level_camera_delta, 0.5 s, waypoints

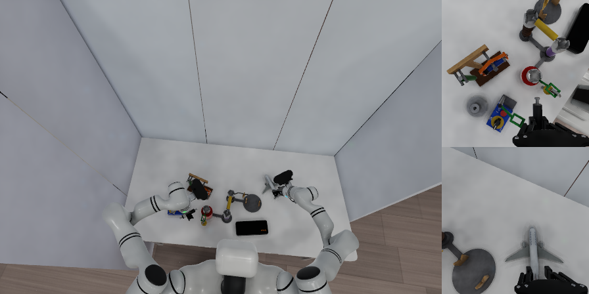R 286 1290 404, -17 92 35, 90 -1 44, 29. L -164 1179 257, 0 100 1, 50 1 -86, 16. Camera 1349, -1 89 46, 100 1 0

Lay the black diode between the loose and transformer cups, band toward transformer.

R500500500500500500498 L570503512500533500484
